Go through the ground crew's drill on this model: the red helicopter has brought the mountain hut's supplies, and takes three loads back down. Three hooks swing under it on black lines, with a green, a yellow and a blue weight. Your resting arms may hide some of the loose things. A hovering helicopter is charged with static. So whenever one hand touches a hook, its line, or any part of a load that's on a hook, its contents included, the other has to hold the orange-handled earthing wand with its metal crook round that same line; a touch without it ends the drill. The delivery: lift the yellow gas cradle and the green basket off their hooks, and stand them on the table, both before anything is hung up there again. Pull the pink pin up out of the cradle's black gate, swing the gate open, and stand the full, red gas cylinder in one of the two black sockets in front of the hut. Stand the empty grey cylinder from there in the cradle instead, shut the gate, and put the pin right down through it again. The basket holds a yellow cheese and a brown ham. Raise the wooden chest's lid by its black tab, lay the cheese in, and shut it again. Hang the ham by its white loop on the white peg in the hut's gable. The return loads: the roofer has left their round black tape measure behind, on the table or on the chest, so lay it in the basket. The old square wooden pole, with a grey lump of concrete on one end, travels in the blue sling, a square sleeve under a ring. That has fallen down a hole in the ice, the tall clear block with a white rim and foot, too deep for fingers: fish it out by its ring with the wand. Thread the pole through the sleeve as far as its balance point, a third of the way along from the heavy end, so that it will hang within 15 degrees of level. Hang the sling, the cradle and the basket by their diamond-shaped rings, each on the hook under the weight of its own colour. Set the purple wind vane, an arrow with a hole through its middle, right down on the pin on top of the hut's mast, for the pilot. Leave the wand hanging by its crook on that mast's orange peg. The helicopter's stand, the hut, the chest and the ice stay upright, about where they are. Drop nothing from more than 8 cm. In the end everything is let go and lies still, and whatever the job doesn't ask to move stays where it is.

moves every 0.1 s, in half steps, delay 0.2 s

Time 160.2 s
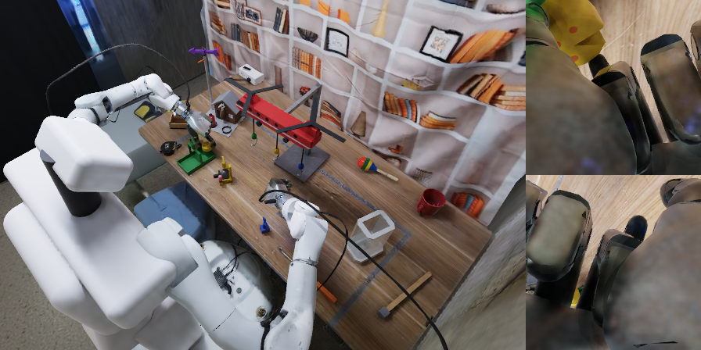C553 R518752415545567559573510432022e509701282 L437782504507600495598492483044e350699467

L521480507500486500490
L542458514502474502490
L545458518506468501490
L540470515508466499490
L531486508506464501490
L529494502504466501490
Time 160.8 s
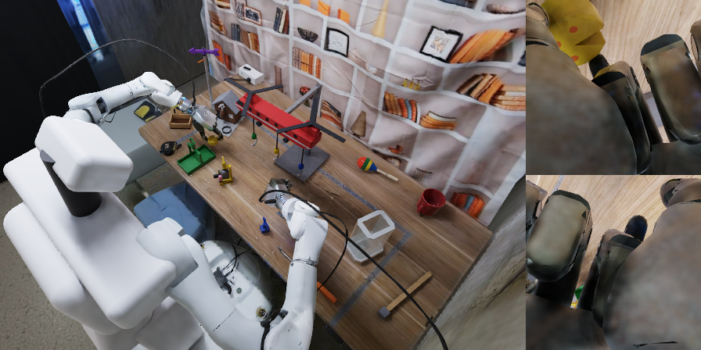C553 R518752415545567559573510432022e509701282 L446774508509600500600491504044e345698465

L525498503504466499490
L523496503506464499490e470524470
L515500504506464499490e473538465
L517496504503464495490
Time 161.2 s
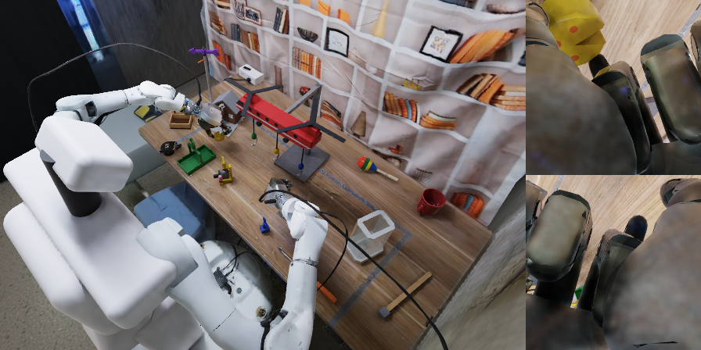C553 R518752415545567559573510432022e509701282 L451773511507600507595491530044e338698460

L508498511503464495490
L503498510503464495490
L496500513501464496490e492546469
L492500513501464496490e498548468
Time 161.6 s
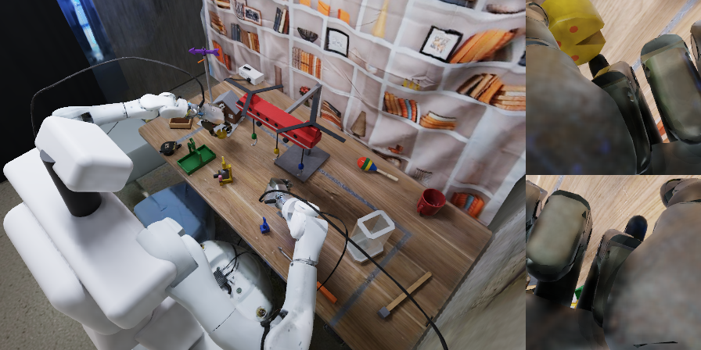C553 R518752415545567559573510432022e509701282 L452772514507599511583488554044e334705454

L486500518501462494490
L482498519503462494490
L476502519501464494490
L476504515499464494490
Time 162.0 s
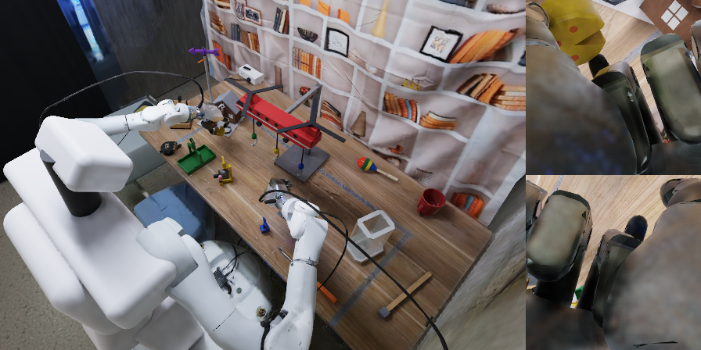C553 R518752415545567559573510432022e509701282 L448772520507598516562483576044e335714449

L468502520499462496490
L468500520499464494490
L465498525501464494490
L459500528501464494490
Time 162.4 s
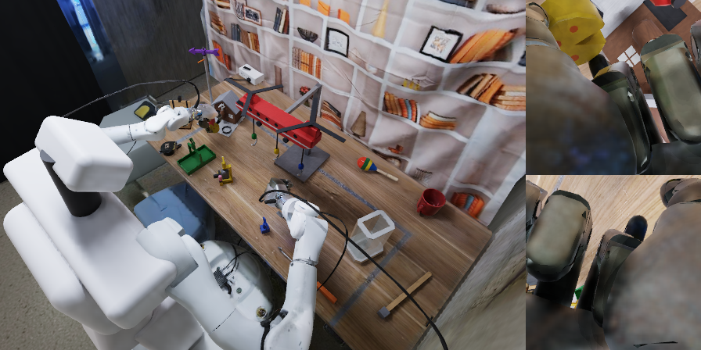C553 R518752415545567559573510432022e509701282 L442772524505598517542482589044e337719446

L459500528499464494490
L456500530497462494490
L454498531497462494490
L452498533499462494490
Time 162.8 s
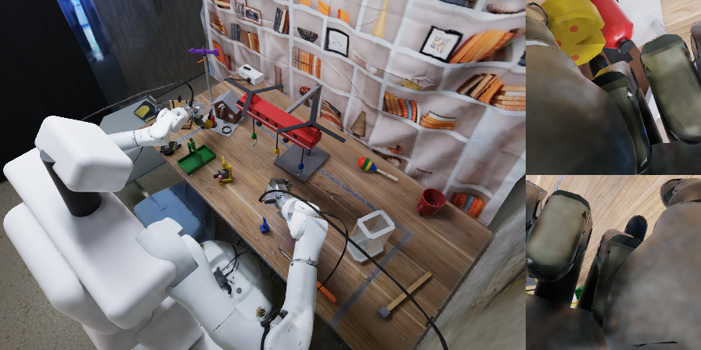C553 R518752415545567559573510432022e509701282 L432772530504598518516481597044e341724444

L452500533499462494490
L452502531497462496490
L452500531497462496490
L452498533497462494490
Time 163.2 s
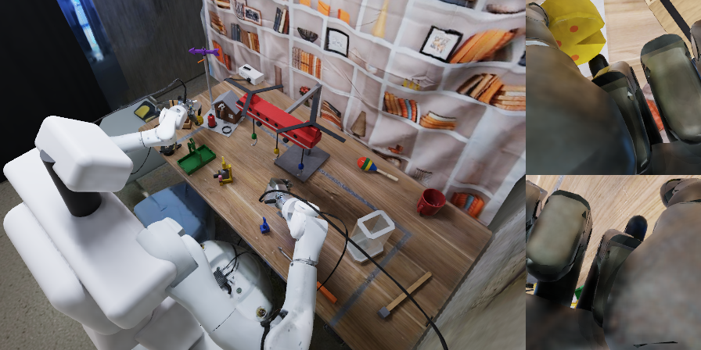C553 R518752415545567559573510432022e509701282 L420773537501598518485483597044e348727445

L454502533497462494490e550524495
L454502533497462496490e555528492
L453508527495462495490
L454504531497462496490
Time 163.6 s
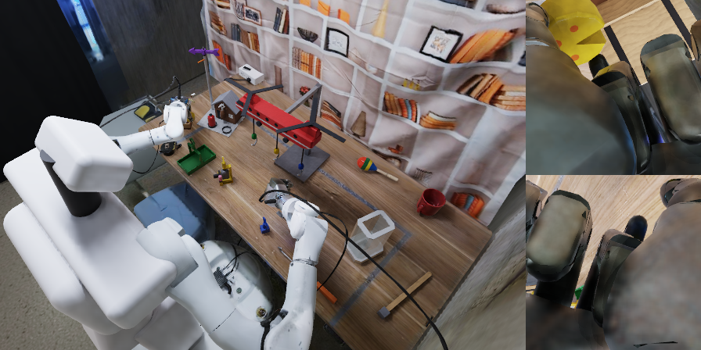C553 R518752415545567559573510432022e509701282 L412774542500599516463485592044e356730446

L460504530497460496490e570512507
L465508525495462497490e581514501
L480510513495476497490
L480506515497476496490
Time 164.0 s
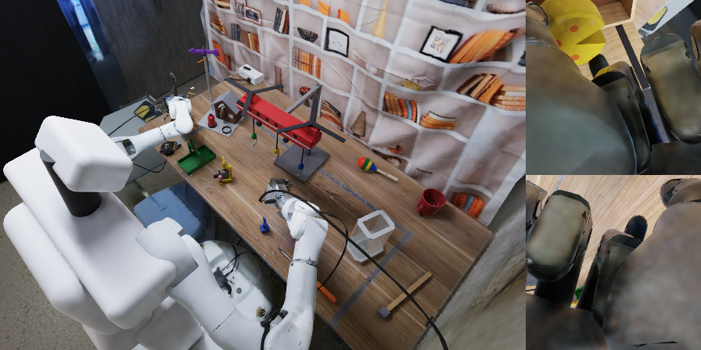C553 R518752415545567559573510432022e509701282 L403775547497599513439488579044e367732447

L478508515497472496490
L484508512498476498490e566502495
L489510510496478499490e568498495
L489512508495478497490
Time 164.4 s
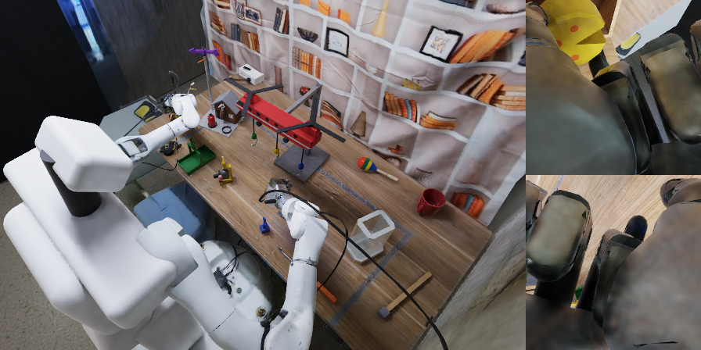C553 R518752415545567559573510432022e509701282 L399777549496599511426490567044e380731448

L489508510497478496490
L491504509500484498490
L495506507498484500490e556486498
L493508505498482500490e569478501
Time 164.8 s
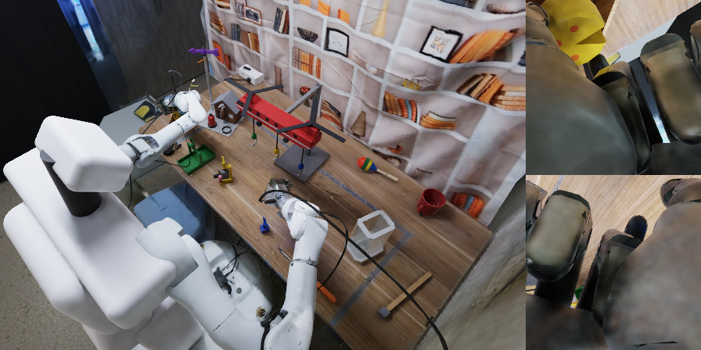C553 R518752415545567559573510432022e509701282 L397779551496600509419492558044e390729449

L498518500495480495490
L494508503497486496490
hold
hold
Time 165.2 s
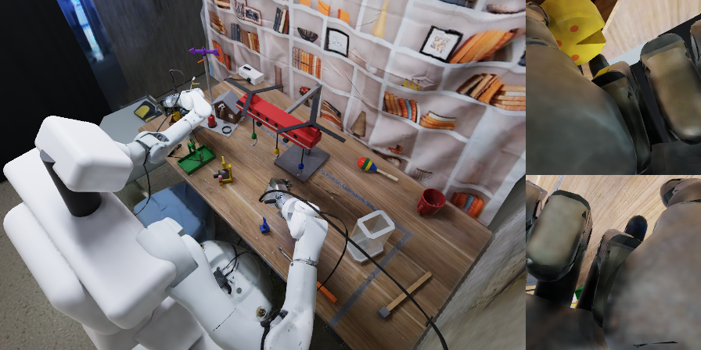C553 R518752415545567559573510432022e509701282 L396781551496600507413493549044e399726450

hold
hold
L504504501
L510510503
L508522501
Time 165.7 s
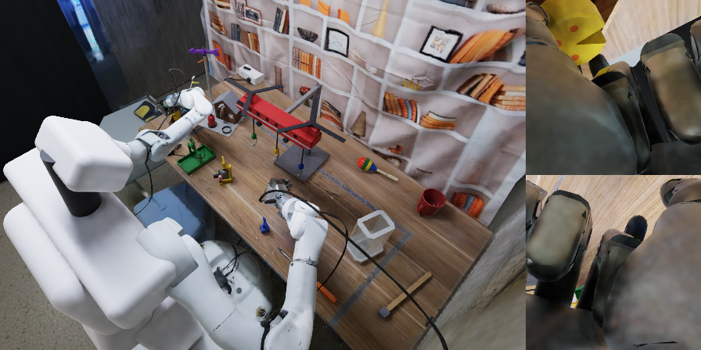C553 R518752415545567559573510432022e509701282 L396781552496600507413493548044e401724450

L504526499e529496488
L500524498e528498486
L501526496
L498522498
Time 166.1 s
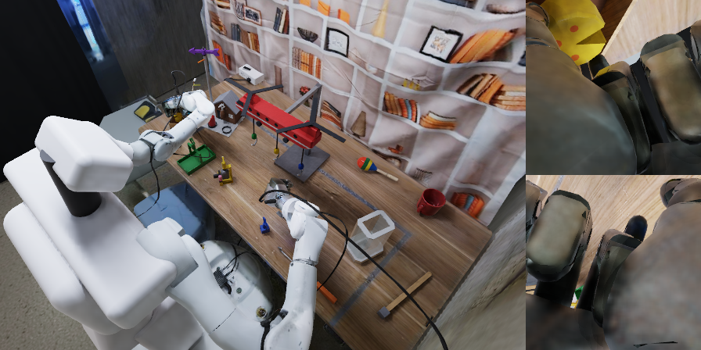C553 R518752415545567559573510432022e509701282 L398785552495600507413492549044e404723450

L500516500
L502514500
L500512500e523496489
L500512500e524496487
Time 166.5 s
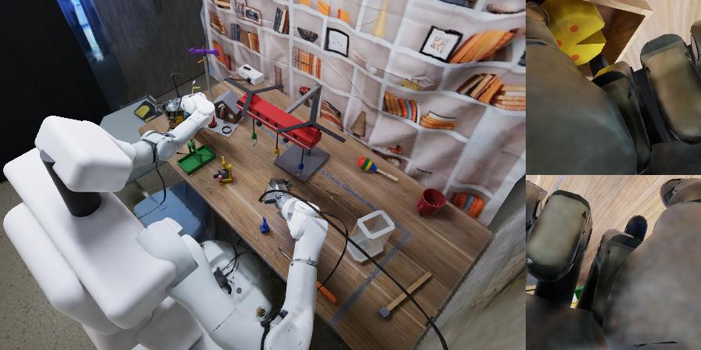C553 R518752415545567559573510432022e509701282 L397788552495600507413492549044e407723448

L503518494497498496514
L497508496500498498510
hold
hold
